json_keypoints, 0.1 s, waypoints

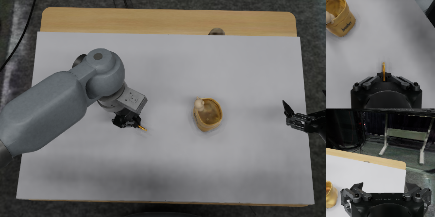R 433 -333 171, 81 22 -55, 28 -96 1, 102. L 384 78 30, -12 -23 -97, -87 49 -1, 6. Camera 98 3 1115, 30 1 -96, 2 -100 0
{"right": {"points": [336.4, -360.2, 236.7, 416.4, -274.8, 170.3, 450.1, -391.8, 172.0]}, "left": {"points": [398.0, 105.2, 145.6, 373.1, 84.0, 29.4, 395.3, 71.4, 29.8]}}

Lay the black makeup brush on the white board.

{"left": {"points": [398.6, 108.0, 131.9, 376.2, 86.1, 15.6, 393.6, 76.2, 15.9]}}
